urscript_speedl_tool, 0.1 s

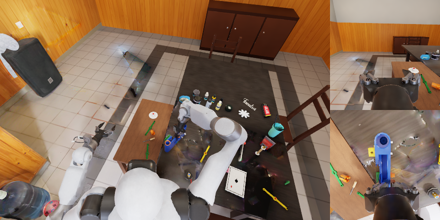R 105 1058 596, -17 97 -19, 75 0 -66, 7. L -378 977 661, 29 25 92, 96 -5 -29, 90. Camera 1162, 2 77 63, 100 -2 0

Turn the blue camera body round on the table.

speedl(in_tool([-0.028, 0.002, -0.054, 0.11, -0.02, 0.56]), a=5) # right
rq_move(255) # right
speedl(in_tool([0.000, 0.000, 0.000, 0.00, 0.00, 0.00]), a=5) # left
rq_move(0) # left
